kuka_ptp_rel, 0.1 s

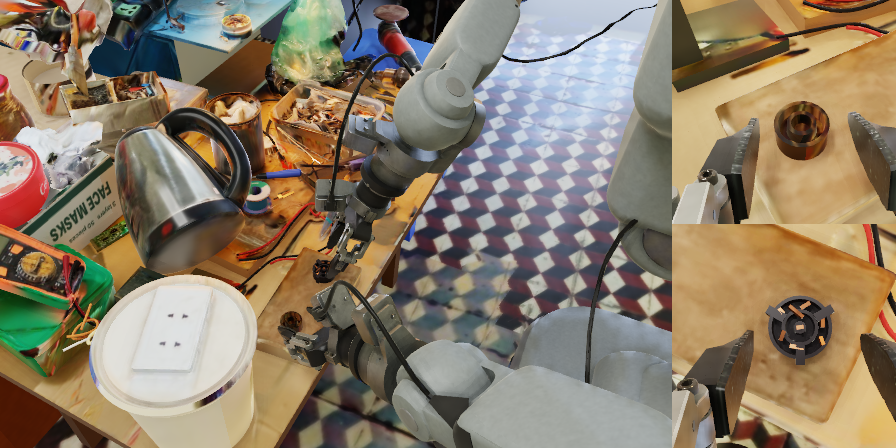R joints -1 81 -67 96 119 -19 71, 399 164 61, 36 18 -92, 46 -89 0, 58. L joints 98 -30 -19 -109 -44 -3 -3, 390 284 54, 78 -31 -54, -37 -93 0, 46. Camera 115 689 739, 33 -62 -71, -89 -46 0

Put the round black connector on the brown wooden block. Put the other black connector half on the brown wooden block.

R: PTP_REL {A1 0.94, A2 -0.38, A3 1.09, A4 2.27, A5 1.95, A6 0.06, A7 2.36}
R: GRIP(58.5)
L: PTP_REL {A1 5.99, A2 2.48, A3 -4.38, A4 -2.33, A5 -1.58, A6 -1.68, A7 -1.01}
L: GRIP(46.5)
